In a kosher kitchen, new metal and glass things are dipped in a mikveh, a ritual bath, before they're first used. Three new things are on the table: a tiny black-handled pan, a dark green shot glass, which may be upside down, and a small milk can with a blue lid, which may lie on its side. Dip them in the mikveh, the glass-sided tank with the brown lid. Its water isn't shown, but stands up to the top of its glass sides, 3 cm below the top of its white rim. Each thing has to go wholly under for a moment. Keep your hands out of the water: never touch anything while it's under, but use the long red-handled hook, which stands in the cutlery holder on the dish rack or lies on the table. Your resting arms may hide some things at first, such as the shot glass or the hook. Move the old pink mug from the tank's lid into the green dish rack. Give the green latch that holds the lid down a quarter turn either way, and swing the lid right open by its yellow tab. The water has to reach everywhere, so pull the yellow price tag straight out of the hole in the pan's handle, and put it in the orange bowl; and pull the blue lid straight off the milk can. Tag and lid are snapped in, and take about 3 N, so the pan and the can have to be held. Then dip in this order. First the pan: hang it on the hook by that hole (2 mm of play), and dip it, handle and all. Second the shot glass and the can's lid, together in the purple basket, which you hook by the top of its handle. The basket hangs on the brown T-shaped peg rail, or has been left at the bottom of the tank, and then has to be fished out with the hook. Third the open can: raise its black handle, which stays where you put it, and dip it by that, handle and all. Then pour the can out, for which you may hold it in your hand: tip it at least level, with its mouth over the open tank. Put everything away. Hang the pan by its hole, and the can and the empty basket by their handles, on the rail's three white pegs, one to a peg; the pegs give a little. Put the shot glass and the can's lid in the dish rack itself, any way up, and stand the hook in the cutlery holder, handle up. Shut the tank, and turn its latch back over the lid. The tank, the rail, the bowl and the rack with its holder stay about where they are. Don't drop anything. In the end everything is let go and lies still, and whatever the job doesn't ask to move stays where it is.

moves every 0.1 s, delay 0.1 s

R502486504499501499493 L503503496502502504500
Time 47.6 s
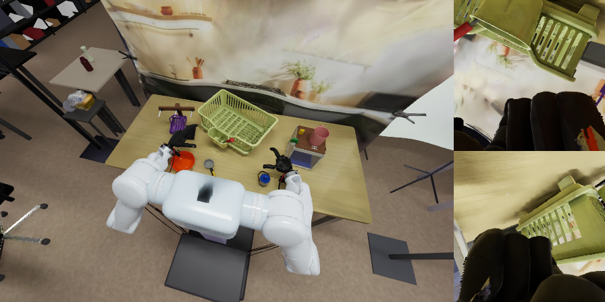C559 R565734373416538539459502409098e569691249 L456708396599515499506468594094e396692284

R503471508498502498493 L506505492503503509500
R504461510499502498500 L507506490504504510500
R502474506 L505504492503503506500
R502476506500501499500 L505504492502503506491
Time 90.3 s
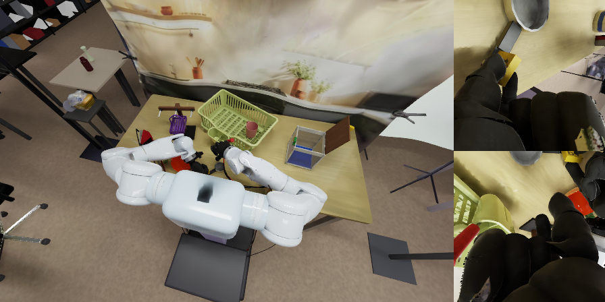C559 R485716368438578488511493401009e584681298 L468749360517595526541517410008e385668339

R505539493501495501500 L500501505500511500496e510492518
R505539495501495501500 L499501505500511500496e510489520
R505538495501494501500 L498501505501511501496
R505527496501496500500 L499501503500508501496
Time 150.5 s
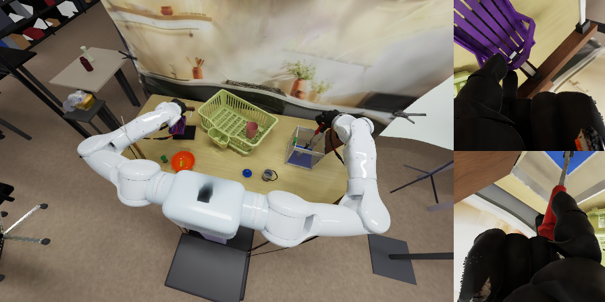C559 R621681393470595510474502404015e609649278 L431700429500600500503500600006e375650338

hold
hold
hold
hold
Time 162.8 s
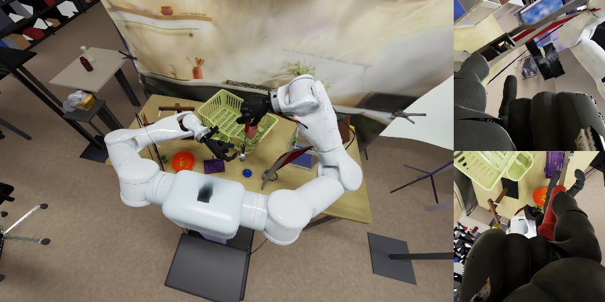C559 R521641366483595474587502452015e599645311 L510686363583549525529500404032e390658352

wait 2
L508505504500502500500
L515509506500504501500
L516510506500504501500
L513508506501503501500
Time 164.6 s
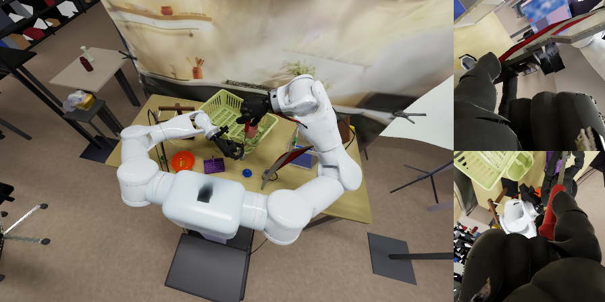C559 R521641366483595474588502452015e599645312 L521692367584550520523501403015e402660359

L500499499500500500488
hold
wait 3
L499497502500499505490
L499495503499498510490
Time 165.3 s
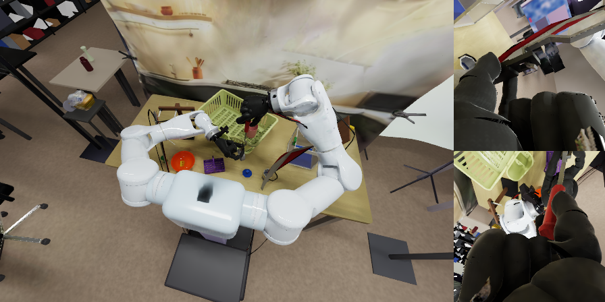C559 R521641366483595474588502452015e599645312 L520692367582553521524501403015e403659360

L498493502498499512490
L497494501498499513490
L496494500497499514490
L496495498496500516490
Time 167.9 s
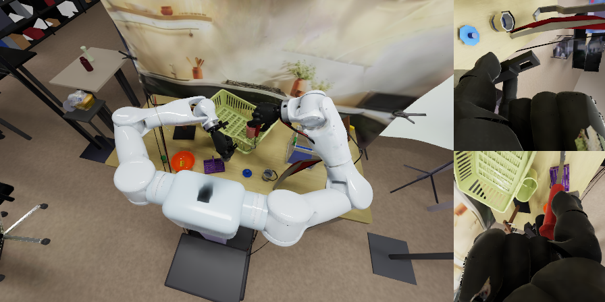C559 R534651367476594477573502432015e605649296 L506691365541590514530501405015e401639364

R525520500499513501490 L477505515501487498490
R521517500498511500490 L479505514501488499490
R521517499498511500490 L479504512501489499490
R525519501499513501490 L476504516501486498490
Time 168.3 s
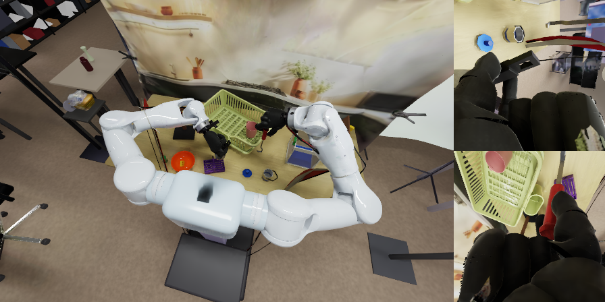C559 R543658367472594480561501421015e608650285 L498693371539589522545502411015e392638359

R522518500499511501490 L479504514500488499490
R521518499499511501490 L480503513500489499490
R525520500499513501490e502491472 L477503516501487498490
R522518499498511500490e501492478 L480503514501488499490
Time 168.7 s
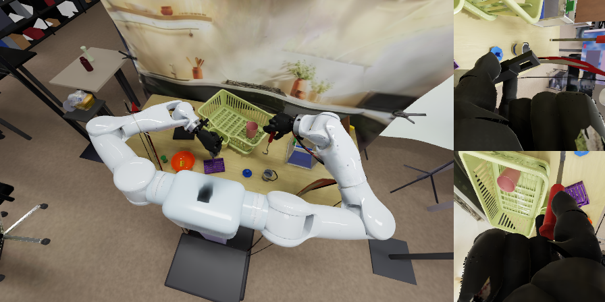C559 R553665368467593485546502411015e609647273 L489694377536588530561502420015e383638351

R521518499498511500490 L480503513501488499490
R525520501499513501490 L477503516501486498490
R522518499498511500490 L479504514501489498490
R511510498498505499490 L479504514501489498490
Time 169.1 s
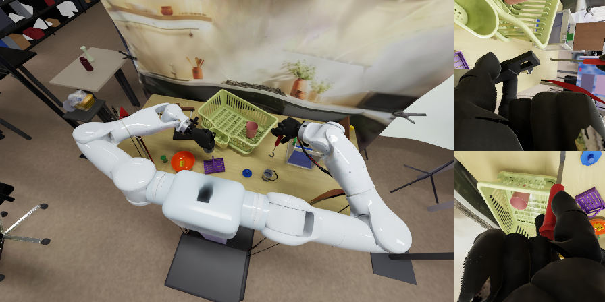C559 R562672369464592489530501404015e610640264 L480695384532587538574502433015e375637343

R502502499 L475504518501485498490
L480504513500488499490
L481504512500489499490
L476505517501486499490
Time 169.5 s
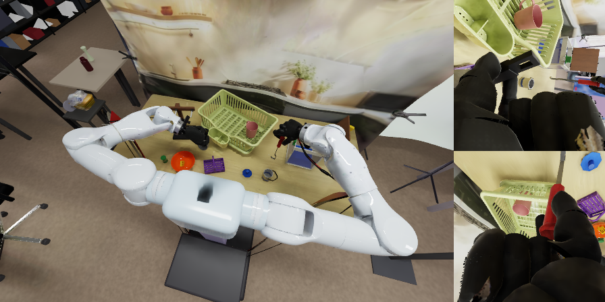C559 R564674368464593489527499404015e610638263 L471696391527585545585501448015e370637336

L479505513501489499490
L480505512500489499490
L476505517500485498490
L480505513500489499490
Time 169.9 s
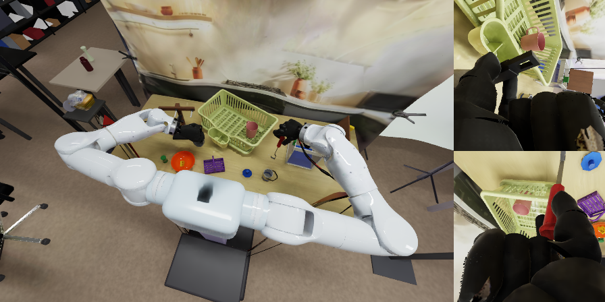C559 R564674368464593489527499404015e610637262 L461696399519584551595499468015e367635330

L480506512500489499490
L475506517501485499490
L479506512501489500490
L486504512500492499490
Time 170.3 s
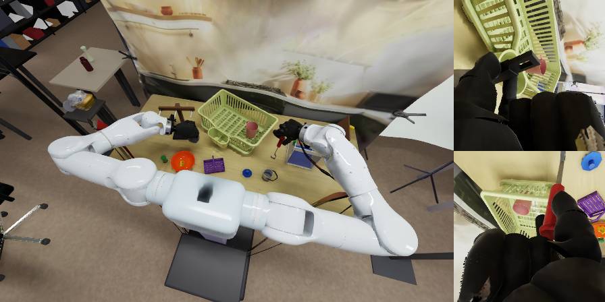C559 R564674368464593489527500404015e610637262 L454698404511583555598498482015e365635326

L487503515500492499490
L486504516500493500490
L492503509500496500490
L497502508
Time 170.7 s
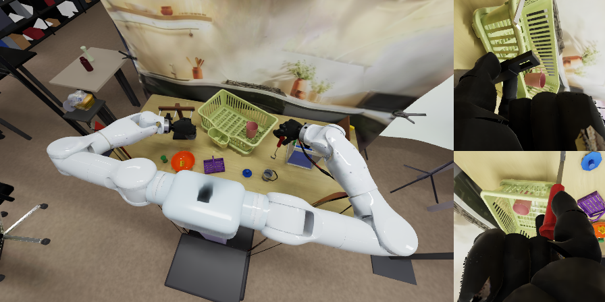C559 R564674368464593489527500404015e610637262 L448698411506582556600497493015e365635326

L500501509
L499500510
L500498509
L500499508
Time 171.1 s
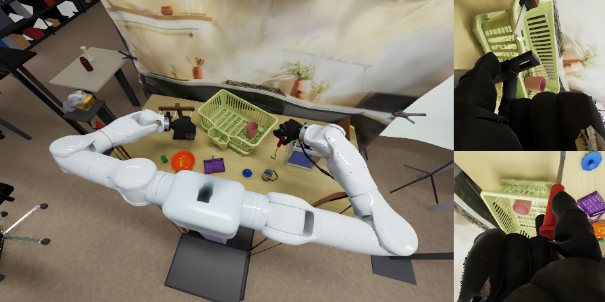C559 R564674368464593489527500404015e610637262 L448698413506583556600497493015e366635327

L500499508
L500499508
L500498507
L500499504
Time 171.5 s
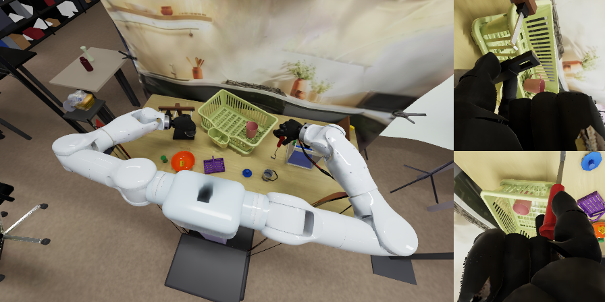C559 R564674368464593489527500404015e610637262 L448698416506583556600497493015e367635329

hold
hold
hold
L501503503
L502505504
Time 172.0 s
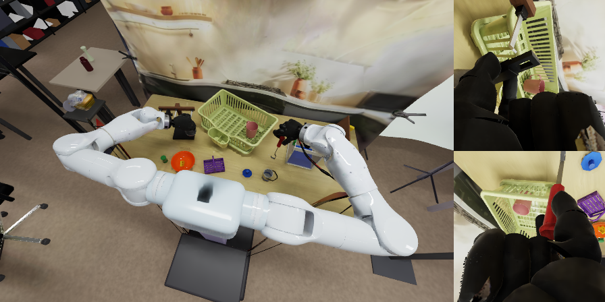C559 R564674368464593489527500404015e610637262 L448698417506583556600497493015e367636330

L501507504
L500508503498500501490
L500509503
L501508504
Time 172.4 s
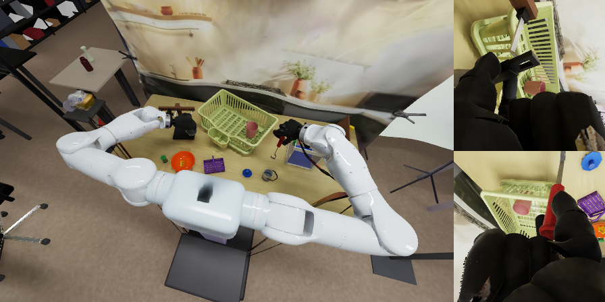C559 R564674368464593489527500404015e610637262 L449700419506583555600498493015e368636332

L500506502
L500504500
L500503499
L500503498
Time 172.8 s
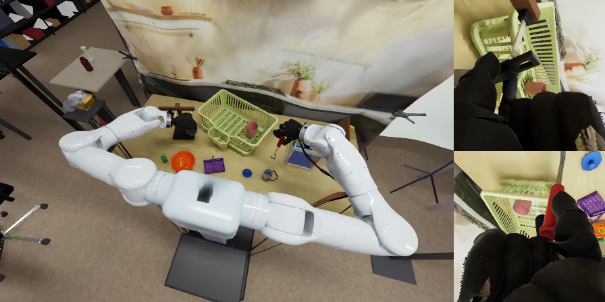C559 R564674368464593489527500404015e610637262 L449701420506583555600498493015e369637333

L499503498
L499503498
L499502499
hold
hold
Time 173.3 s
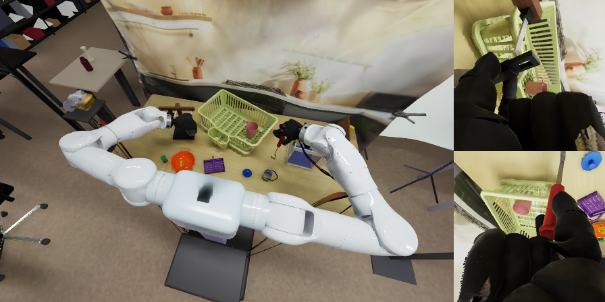C559 R564674368464593489527500404015e610637262 L449701420506583555600498493015e369637333

hold
L500501500
L500501500499500501490
L500503502
L501503504
L501504504
L501506504
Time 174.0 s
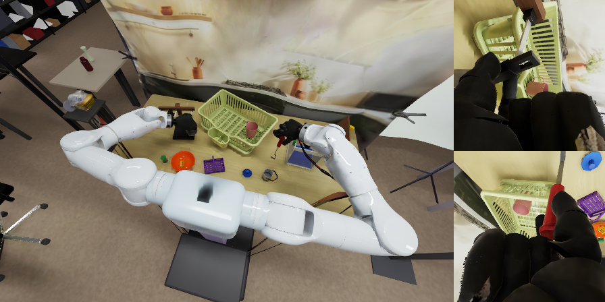C559 R564674368464593489527500404015e610637262 L449702421505584554600498493015e369637334

L500506504
L500506505501500500490
L500504506504500500490
L500504506507500500490
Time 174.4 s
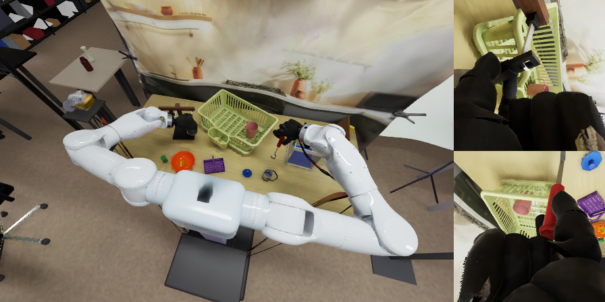C559 R564674368464593489527500404015e610637262 L449704423506582557600498493015e370638336

L500503505506500500490
L501503504505500500490
L501502506507500500490
L500503505505500501490
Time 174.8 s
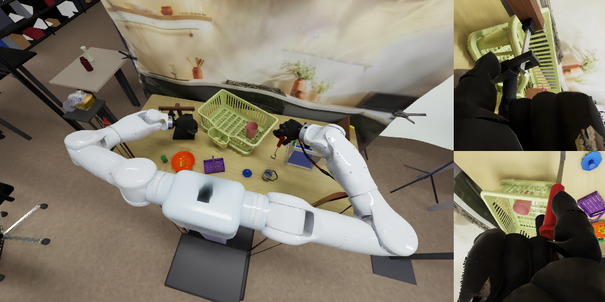C559 R564674368464593489527500404015e610637262 L449705425506577564600498493015e370639336

L500504505505500501490
L501502507508500500490
L500503504506500500490
L500503501
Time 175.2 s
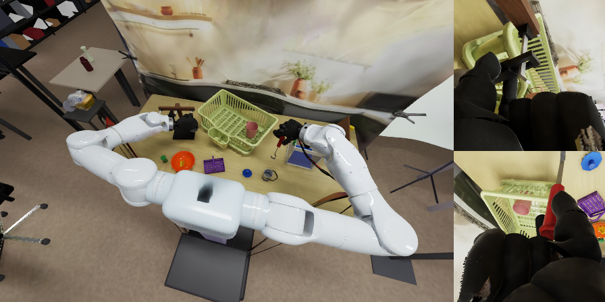C559 R564674368464593489527500404015e610637262 L449705428506569572600499492015e371640336

hold
hold
hold
L500502501502500500490
L500504501504500500490
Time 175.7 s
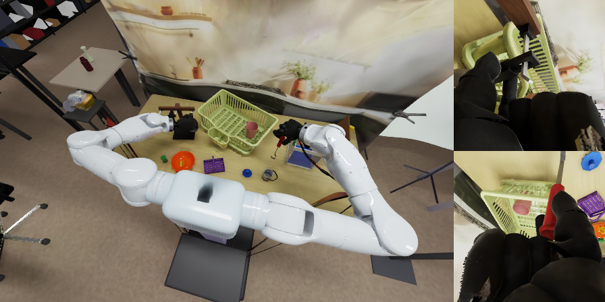C559 R564674368464593489527500404015e610637262 L449706428506569572600499492015e371640336

L500504500
L500502500
L500500501500500500528
L500500501500500500528
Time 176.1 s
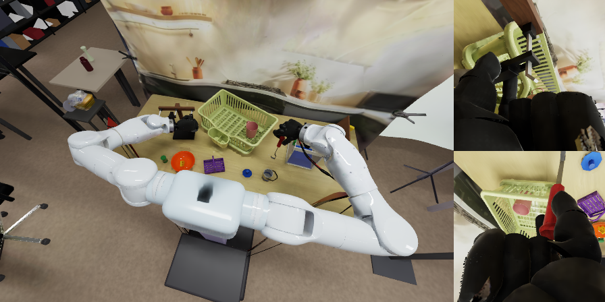C559 R564674368464593489527500404015e610637262 L449707428506567574600500492017e371640337

L501499500500500500518
L501499500
hold
hold
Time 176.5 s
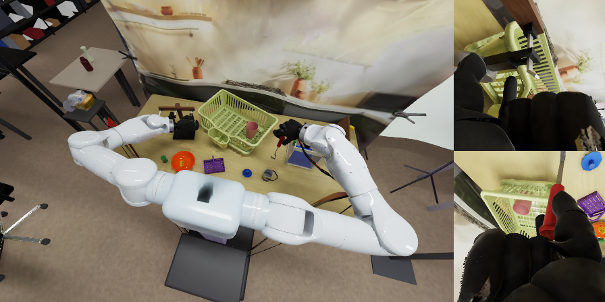C559 R564674368464593489527500404015e610637262 L449707428506567574600500492036e371640337

hold
hold
hold
hold
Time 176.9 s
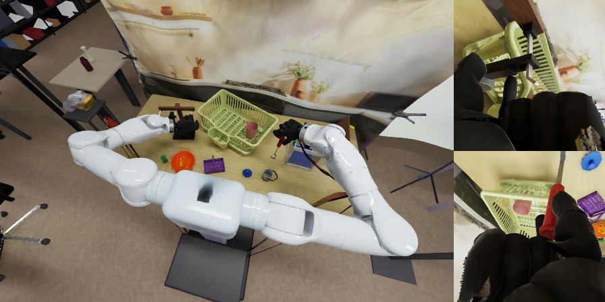C559 R564674368464593489527500404015e610637262 L449707428506567574600500492036e371640337

hold
hold
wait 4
L499491490
L498482480
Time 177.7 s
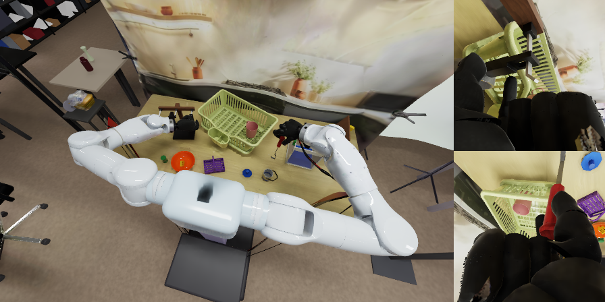C559 R564674368464593489527500404015e610637262 L449706427506567574600500492036e371640336

L499478476
L501479476
L512490475497498499500
L521500475495496498500
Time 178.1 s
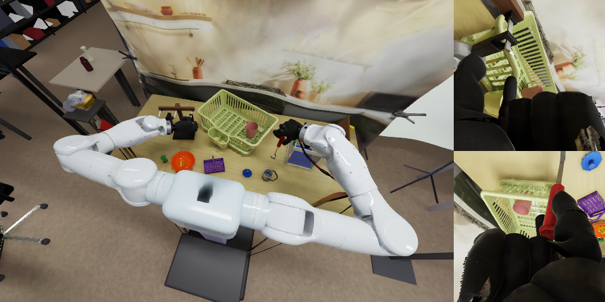C559 R564674368464593489527500404015e610637262 L450699417504568573600499495036e366636328

L523503476495498497500
L521509477493497498500
L523512477492496498500
L529513474492497498500
